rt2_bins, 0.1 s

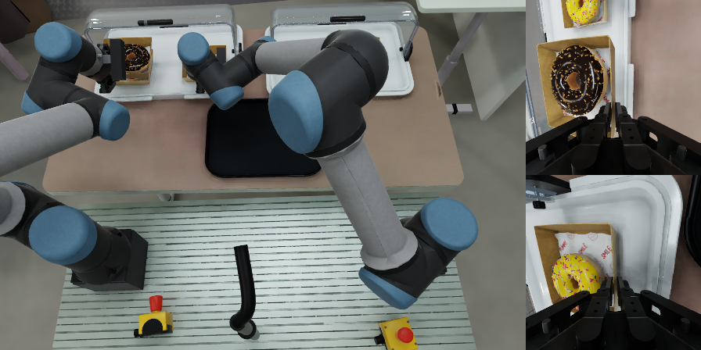R 544 166 42, 43 10 -90, -90 0 -43, 7. L 457 377 172, 45 0 -89, -89 0 -45, 7. Camera -225 -24 975, 42 1 -91, -2 -100 -2

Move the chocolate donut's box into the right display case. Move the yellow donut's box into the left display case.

0 128 128 129 128 128 128 213 128 128 128 128 128 128 234
